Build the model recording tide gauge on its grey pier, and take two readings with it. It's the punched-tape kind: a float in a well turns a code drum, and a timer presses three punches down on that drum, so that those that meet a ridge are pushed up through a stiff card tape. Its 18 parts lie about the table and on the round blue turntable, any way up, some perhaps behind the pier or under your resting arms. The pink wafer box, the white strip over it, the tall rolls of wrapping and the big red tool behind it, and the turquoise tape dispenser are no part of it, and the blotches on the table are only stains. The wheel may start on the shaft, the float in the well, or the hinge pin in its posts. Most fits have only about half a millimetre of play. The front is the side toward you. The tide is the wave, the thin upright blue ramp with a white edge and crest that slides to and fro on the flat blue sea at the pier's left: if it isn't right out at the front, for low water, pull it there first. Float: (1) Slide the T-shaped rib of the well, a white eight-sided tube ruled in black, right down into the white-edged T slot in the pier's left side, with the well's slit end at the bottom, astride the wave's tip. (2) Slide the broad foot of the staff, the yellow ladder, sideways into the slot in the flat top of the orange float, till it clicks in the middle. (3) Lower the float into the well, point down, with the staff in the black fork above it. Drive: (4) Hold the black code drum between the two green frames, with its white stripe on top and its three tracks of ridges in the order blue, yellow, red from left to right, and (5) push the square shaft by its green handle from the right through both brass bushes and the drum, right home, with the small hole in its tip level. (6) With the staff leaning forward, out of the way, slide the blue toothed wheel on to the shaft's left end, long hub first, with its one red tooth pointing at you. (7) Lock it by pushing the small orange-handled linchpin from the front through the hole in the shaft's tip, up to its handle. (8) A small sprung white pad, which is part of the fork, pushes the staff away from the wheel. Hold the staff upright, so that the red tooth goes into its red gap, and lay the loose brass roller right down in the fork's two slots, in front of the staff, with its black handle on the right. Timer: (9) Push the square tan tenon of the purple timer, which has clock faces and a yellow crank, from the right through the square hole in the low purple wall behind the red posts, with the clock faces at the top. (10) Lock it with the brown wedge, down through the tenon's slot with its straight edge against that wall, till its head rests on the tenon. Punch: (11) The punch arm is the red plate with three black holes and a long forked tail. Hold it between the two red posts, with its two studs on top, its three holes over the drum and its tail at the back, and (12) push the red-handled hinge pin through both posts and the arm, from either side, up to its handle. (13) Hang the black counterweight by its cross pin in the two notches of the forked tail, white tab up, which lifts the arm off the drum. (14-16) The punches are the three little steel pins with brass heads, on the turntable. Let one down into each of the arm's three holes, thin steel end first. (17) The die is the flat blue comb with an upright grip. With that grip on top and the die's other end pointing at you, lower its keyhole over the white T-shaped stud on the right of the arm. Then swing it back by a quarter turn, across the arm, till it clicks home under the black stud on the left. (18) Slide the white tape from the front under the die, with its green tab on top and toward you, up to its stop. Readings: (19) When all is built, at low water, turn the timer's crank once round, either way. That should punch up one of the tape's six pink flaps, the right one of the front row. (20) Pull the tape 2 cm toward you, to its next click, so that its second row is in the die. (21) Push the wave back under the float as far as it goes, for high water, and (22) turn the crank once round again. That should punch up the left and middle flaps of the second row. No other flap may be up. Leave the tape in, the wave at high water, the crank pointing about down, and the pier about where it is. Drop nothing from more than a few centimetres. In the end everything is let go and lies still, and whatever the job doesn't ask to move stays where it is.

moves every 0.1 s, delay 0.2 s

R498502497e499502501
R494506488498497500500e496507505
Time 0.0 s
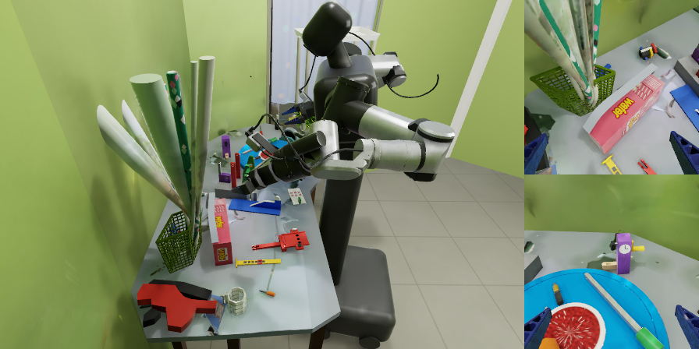C535 R524666614404529495494498600104e643604604 L484634434431556545555502583104e597596412

R487511475495494500500e492514511
R483516464494491500500e487521516
R480518453494489499500e483525520
R479520446494487499500e478527523
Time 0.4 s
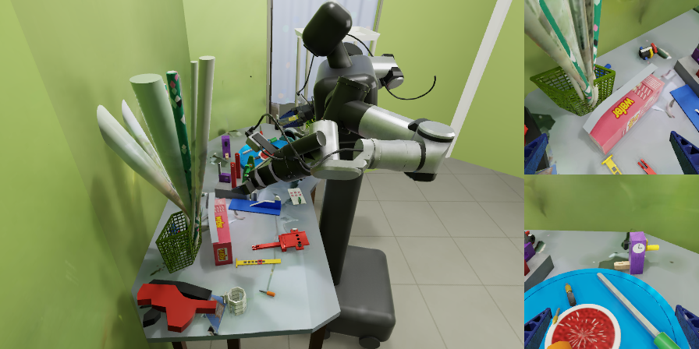C535 R519671604405528486486503599104e640609608 L484634434431556545555502583104e597596412

R480519440494484499500e472529526
R483520438497483498500e467527526
R487518438499483499500e464524526
R493516441501482499500e462520525
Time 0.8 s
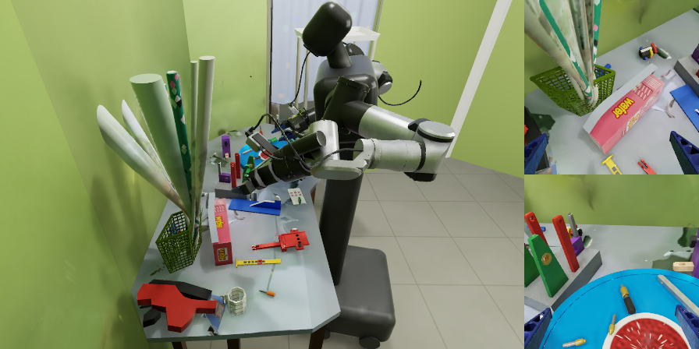C535 R511679581411529464465511593104e629619618 L484634434431556545555502583104e597596412

R498517448503482499500e461516524
R501516455505483500500e462512520
R504516464506485500500e464508518
R505514473506487500500e467504516
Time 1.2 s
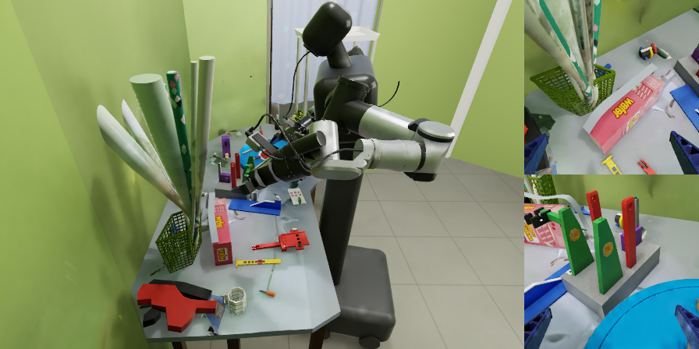C535 R510686559423532444443507582104e614626628 L484634434431556545555502583104e597596412

R505513481506489501500e470500514
R505510487506491502500e475498512
R504508493505494501500e479496510
R502505497503496501500e485496507
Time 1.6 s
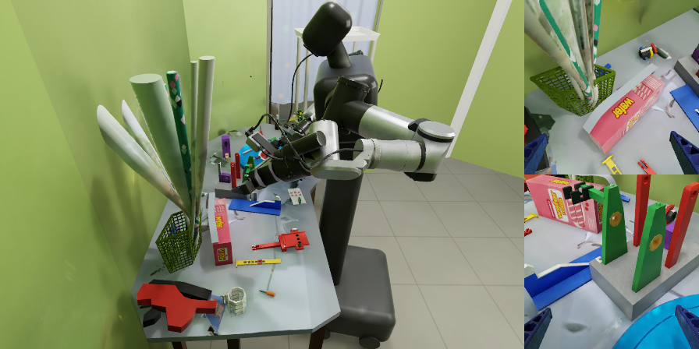C535 R512691550433536435431500572104e603628633 L484634434431556545555502583104e597596412

R501502499e494499503
R501502500
hold
hold
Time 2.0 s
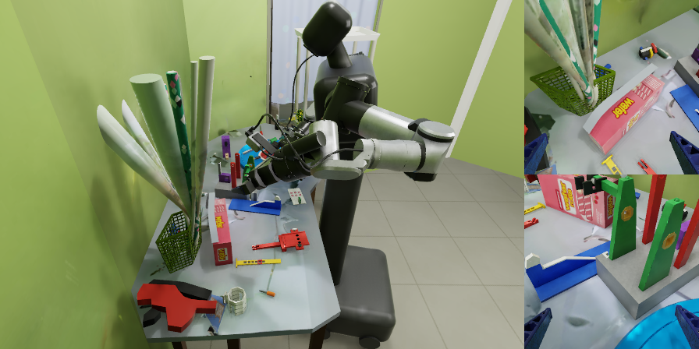C535 R512692549434537434428498570104e599627635 L484634434431556545555502583104e597596412

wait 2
L499501499e500501500
L494502495502497501500e499502500
L489505489503494502500e499505499
L484509483505491503500e498507499
L480513478506488504500e497510499
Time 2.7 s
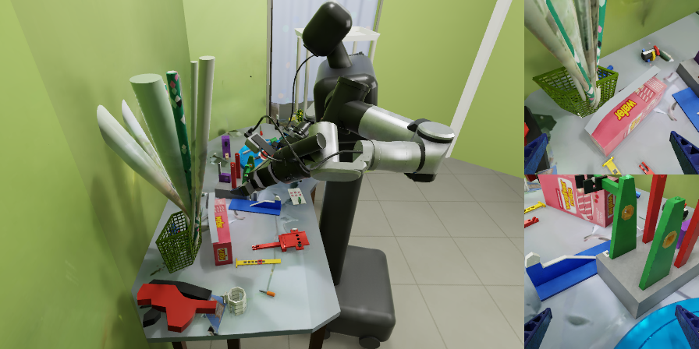C535 R512692549435537434428497570104e598627635 L481636431427553542550500587104e596598412

L479519473507486503500e496512498
L479524470507484503500e495513498
L480529465507482504500e495514499
L483535464507482504500e494516499
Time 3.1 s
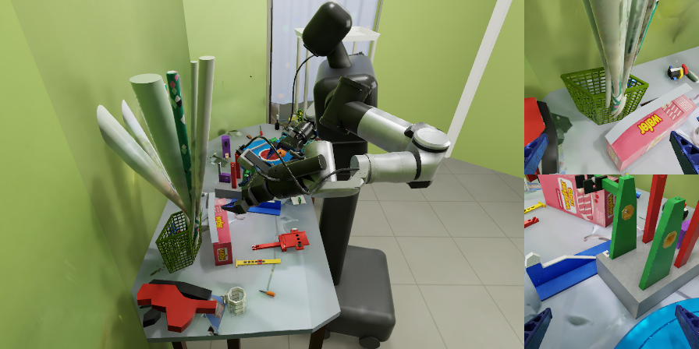C535 R512692549435537434428497570104e598627635 L473642421417546532533495594104e595602411

L487542462506481502500e493517499
L492547463505481502500e493518499
L497551467504482502500e492518500
L502554470503482501500e492518500
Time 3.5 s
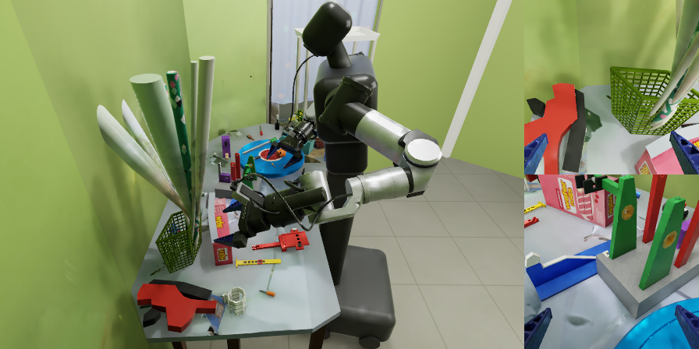C535 R512692549435537434428497570104e598627635 L467658405409539511507488599104e592608411

L507555473500483500500e492517501
L512554479499485500500e492517501
L516552484498487500500e492517502
L518547490497490501500e492517503
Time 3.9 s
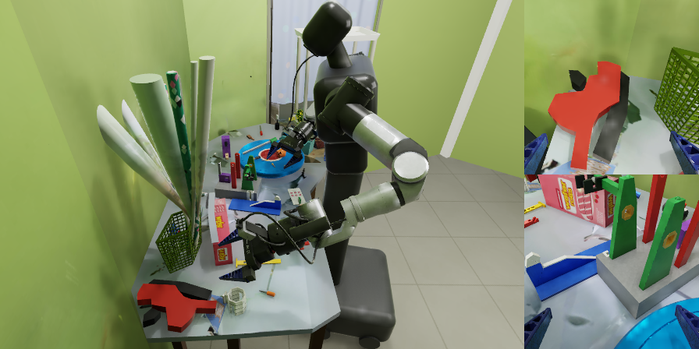C535 R512692549435537434428497570104e598627635 L469680393408538488482487597104e589615411

L520542495496491501500e493515503
L521537499495493501500e493514503
L521531503495495501500e493512503
L520525505495497502500e494511502
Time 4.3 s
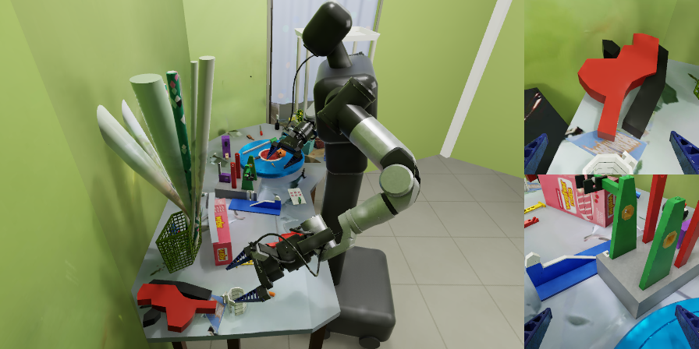C535 R512692549435537434428497570104e598627635 L477696390410534473469492595104e586622412

L517519508496498502500e494510502
L515515509496499502500e495508502
L512511509496500502500e495507502
L510508507497501501500e496505501
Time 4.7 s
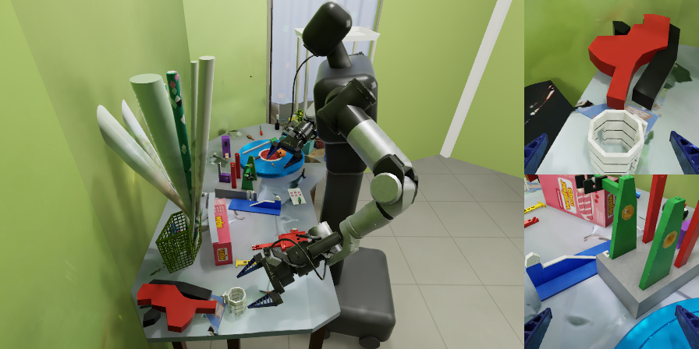C535 R512692549435537434428497570104e598627635 L484704393410529468466497594104e583625413

L507505506498501501500e497503501
L504502503e498502501
L501501502e499501500
hold
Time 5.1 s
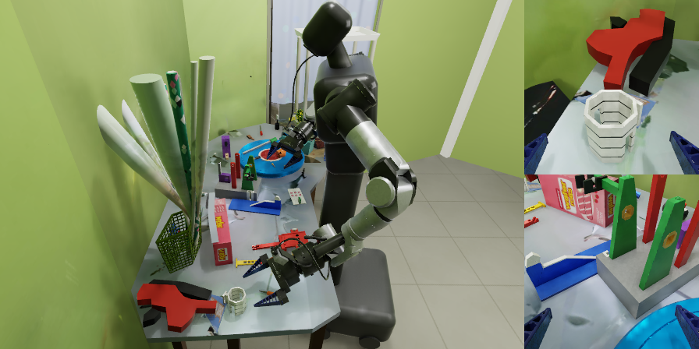C535 R512692549435537434428497570104e598627635 L488707395409527468466500594104e582627413

hold
hold
hold
L499499500499500501470
L500500500499500501470
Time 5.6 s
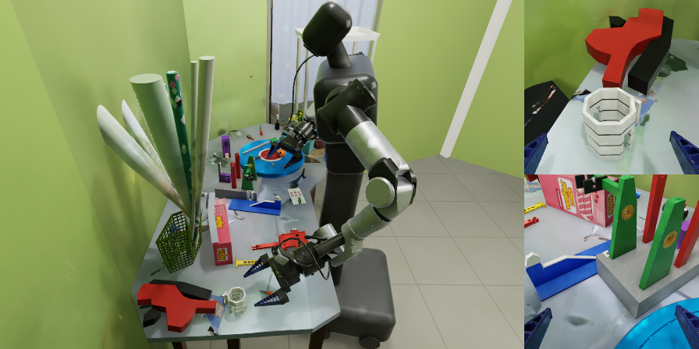C535 R512692549435537434428497570104e598627635 L487707395409526468466500594098e582627414

L500501500500500500483
hold
hold
hold
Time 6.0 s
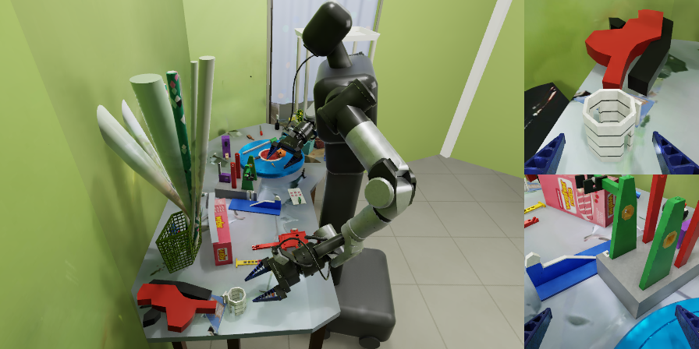C535 R512692549435537434428497570104e598627635 L487707395409526467466500594075e582628414

hold
L495502499
L491505497501501500500
L488506495
L487505495
L490504497
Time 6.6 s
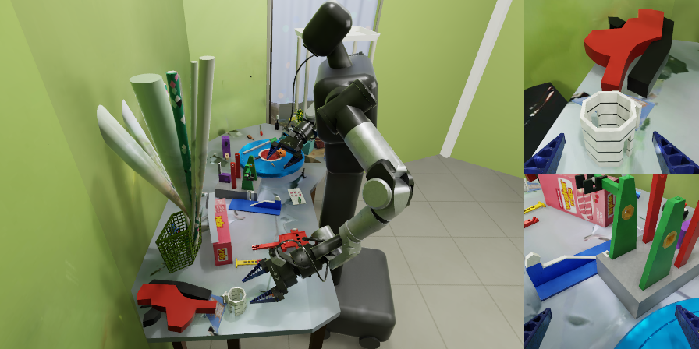C535 R512692549435537434428497570104e598627635 L484708394409526468467499594075e580629414

L491503496
L490504496
L490504496
L492503496
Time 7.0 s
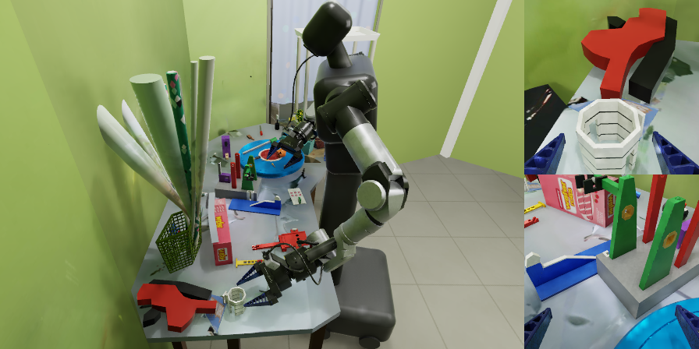C535 R512692549435537434428497570104e598627635 L480709393409526469467499594075e577631414

L494503498
L495503498
L498502499
hold
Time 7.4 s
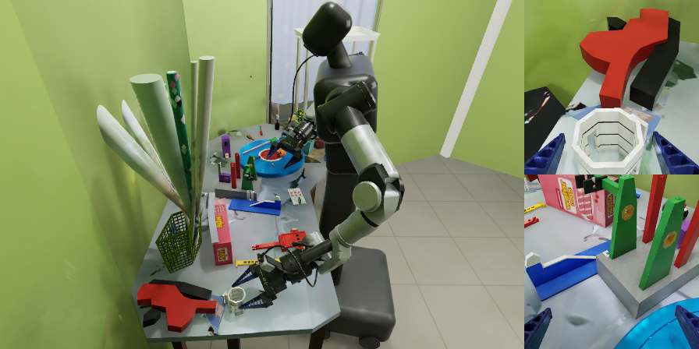C535 R512692549435537434428497570104e598627635 L477710391409526468467499594075e575632414

L501501500500500500460
L501501500500500500460
L500501500500500500460
L500501500500500500460
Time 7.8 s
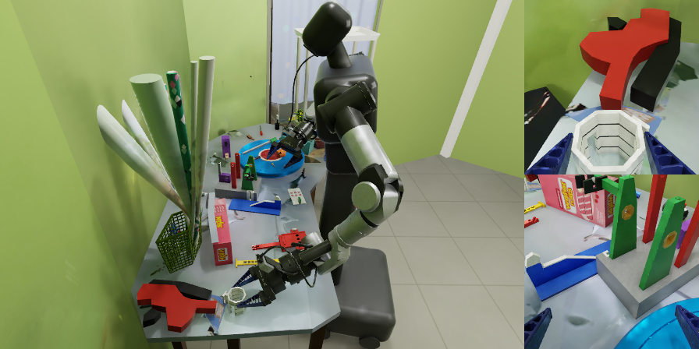C535 R512692549435537434428497570104e598627635 L477710391409526468467499594052e574632414

L500501500500500500460
L501501501500500500460
L501491501
L500482500
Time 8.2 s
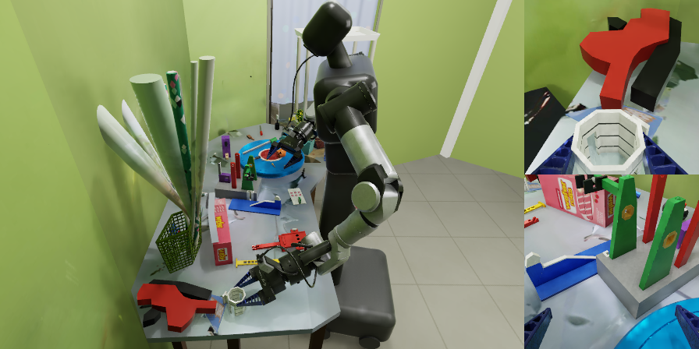C535 R512692549435537434428497570104e598627635 L477710391409526468467499594052e575631413

L498469499
L499463500
L499461501
L499462501
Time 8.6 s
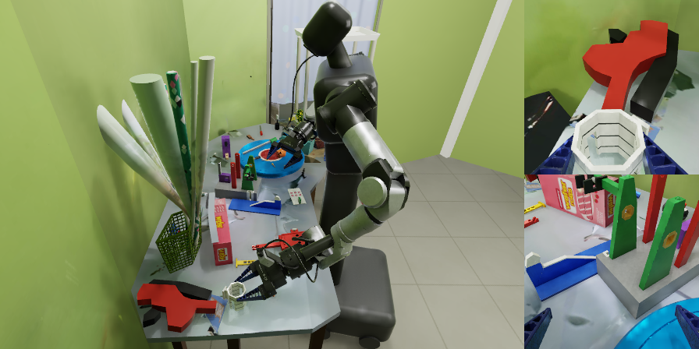C535 R512692549435537434428497570104e598627635 L477700391409526468467500594052e577624410

L499476501
L499491501
L499498499
L499498499
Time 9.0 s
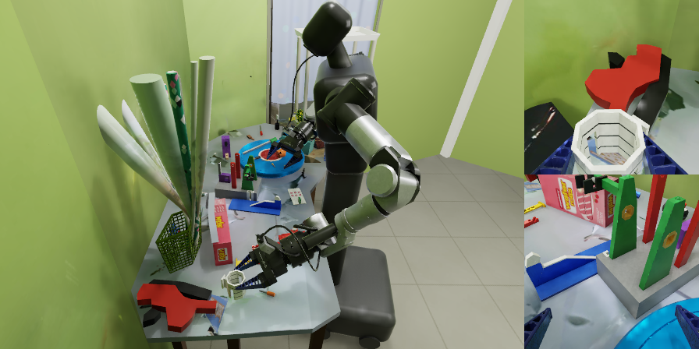C535 R512692549435537434428497570104e598627635 L477691392409526469467499594052e580616407

L499498499
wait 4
L508510523508502498490e508503504
L525527575523506496490e526509514
L537529613534508496490e539513523
L530515596529506497490e532509521
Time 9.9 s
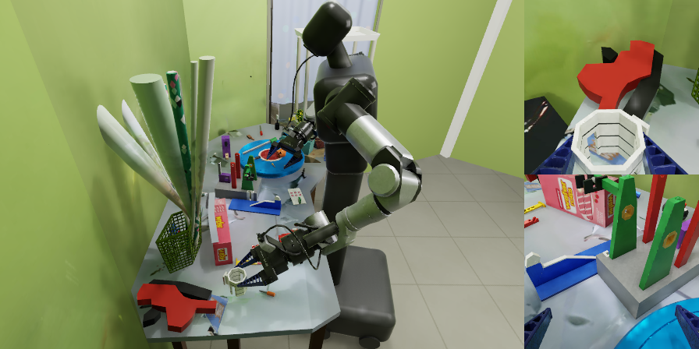C535 R512692549435537434428497570104e598627635 L481695405408532476471486595052e583617409

L512502542512503499490e514504510
L502500509
hold
hold
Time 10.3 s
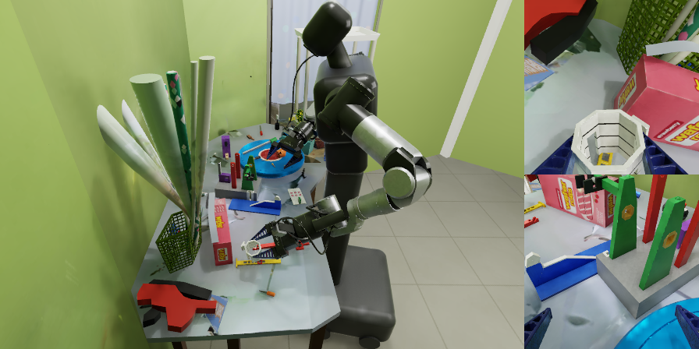C535 R512692549435537434428497570104e598627635 L488699428408539490475464590052e592620415

hold
L498501507500502500490e499503501
L491502523501507501490e492508499
L483502545501513503490e482513496
L477502565500519504490e473518494
L476500580499525505490e465520494
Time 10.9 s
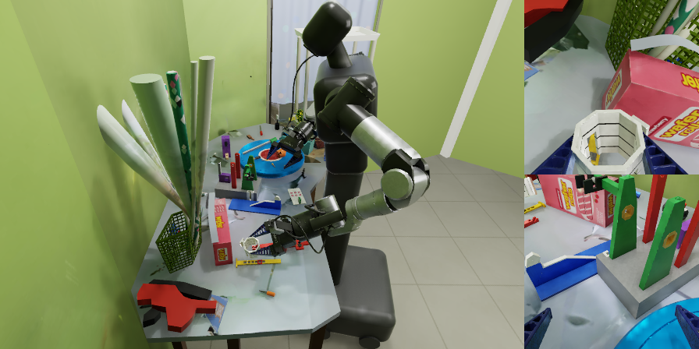C535 R512692549435537434428497570104e598627635 L485699438407537500485463592052e588623414

L479496589498529506490e459519495
L486494592496531507490e455517496
L493492590494532509490e452514497
L501492583492532510490e450509499
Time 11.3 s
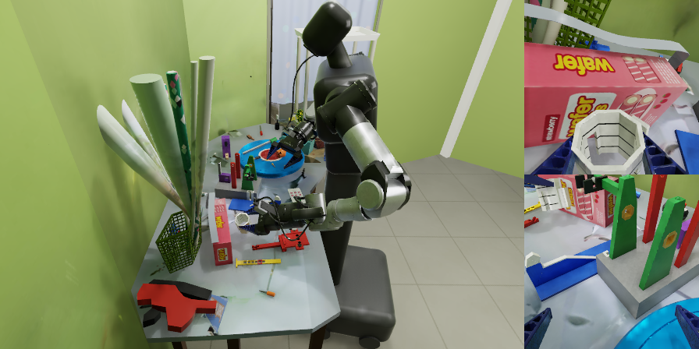C535 R512692549435537434428497570104e598627635 L477698473411530535525467591052e572630412

L507493572490531511490e452505500
L510495559489529511490e456501501
L511498546490525510490e461498502
L510500533491520509490e468497503
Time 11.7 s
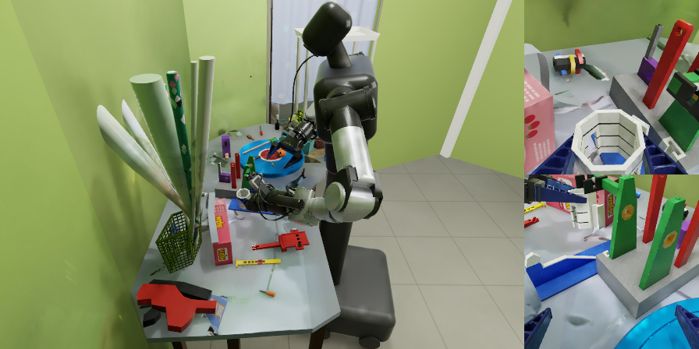C535 R512692549435537434428497570104e598627635 L479695504431525568567485573052e554633412

L508502521493514507490e476496502
L505502511495508505490e486497501
L502501504498503502490e494499500
hold
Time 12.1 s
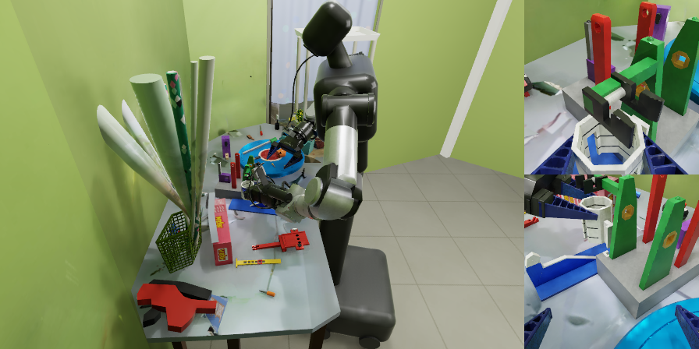C535 R512692549435537434428497570104e598627635 L482695514444525579582500558052e544632413

hold
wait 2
L500502499
L500503499
L500503500
